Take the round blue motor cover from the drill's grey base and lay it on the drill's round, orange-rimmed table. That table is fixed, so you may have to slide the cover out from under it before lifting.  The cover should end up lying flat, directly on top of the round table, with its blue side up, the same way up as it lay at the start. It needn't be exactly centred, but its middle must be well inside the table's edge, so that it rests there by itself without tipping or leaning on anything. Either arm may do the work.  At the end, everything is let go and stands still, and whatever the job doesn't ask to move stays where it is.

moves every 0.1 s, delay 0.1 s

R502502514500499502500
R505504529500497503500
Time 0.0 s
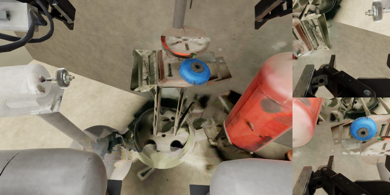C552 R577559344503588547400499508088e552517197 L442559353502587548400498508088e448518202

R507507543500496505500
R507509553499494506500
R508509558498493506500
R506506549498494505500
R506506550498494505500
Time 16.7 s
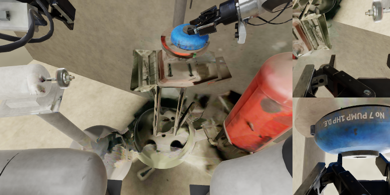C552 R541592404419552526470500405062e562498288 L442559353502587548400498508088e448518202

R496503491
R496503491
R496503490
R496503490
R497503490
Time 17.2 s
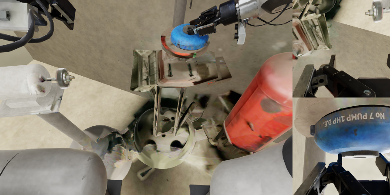C552 R541592404419552527468500405062e562498288 L442559353502587548400498508088e448518202

R497503491
R496503491
R496503491
R496503491
R496503491
R496503491
R496503491
R496503491
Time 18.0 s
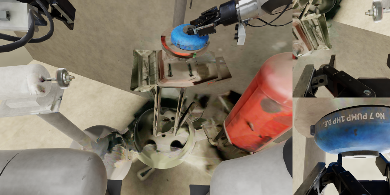C552 R541592404419552529467500406062e562497287 L442559353502587548400498508088e448518202

R496503492
R496503492
R496503493
R496503493
R496503493
R496503493
R496503493
R497503493
R497503493
R497503493
R497503493
R497503493
R497502493499498499527
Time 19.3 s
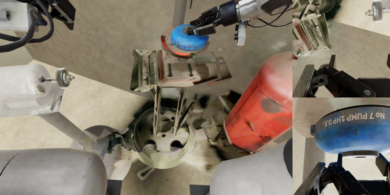C552 R541592404420552529466500406062e562497286 L442559353502587548400498508088e448518202

R497500493499498499527
R498496493499498499527
R501491494499498499522
R518483493500499498508
R533474490
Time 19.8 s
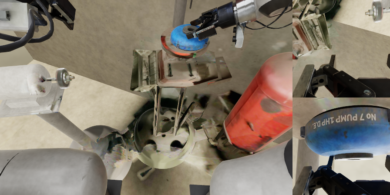C552 R539593401419552527468499405088e562496285 L442559353502587548400498508088e448518202

R540470488
R547462482
R551458478
R541453481
R531449486
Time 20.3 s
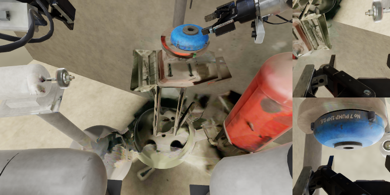C552 R551585395420552528468501405088e563495279 L442559353502587548400498508088e448518202

R518461493
R511473499
R508485502
R508492503
R508494503
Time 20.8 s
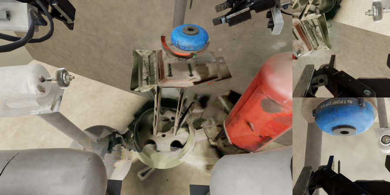C552 R555575392419552529467502406088e563493272 L442559353502587548400498508088e448518202

R508494503
R508494503
R508494503
R508494504
R508493504
R508494505
R507496505
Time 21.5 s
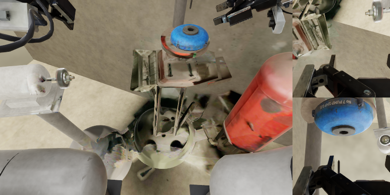C552 R556575391420553528467501405088e563493272 L442559353502587548400498508088e448518202

R506497504
R506497504
R506497504
R506497504
R506497504
R505497504
R504499504
R502501504
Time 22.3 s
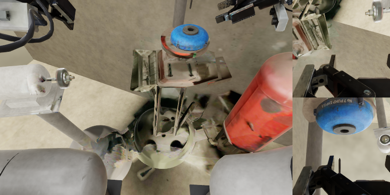C552 R557573392420553528467501405088e563493272 L442559353502587548400498508088e448518202

R501503503
R501504503
R501504503
R501503503
R501503503
R501503503
R501503503
R501503503
R501503503
R500502502
hold
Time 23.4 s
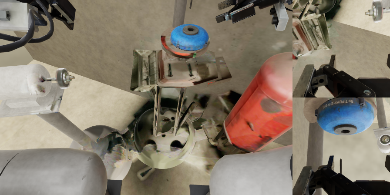C552 R558573392420553528468500405088e564493273 L442559353502587548400498508088e448518202

hold
hold
hold
hold
hold
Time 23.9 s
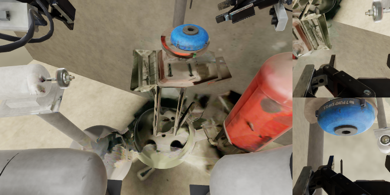C552 R558574393420553527468500405088e564493274 L442559353502587548400498508088e448518202

hold
hold
hold
hold
hold
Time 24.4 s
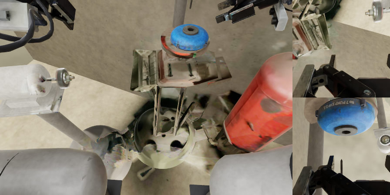C552 R558574393420553527468500405088e564493274 L442559353502587548400498508088e448518202

hold
hold
hold
hold
hold
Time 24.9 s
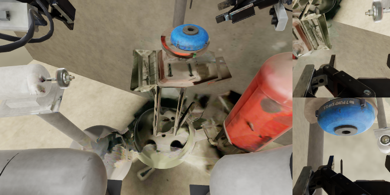C552 R558574393420553527468500405088e564493274 L442559353502587548400498508088e448518202

done
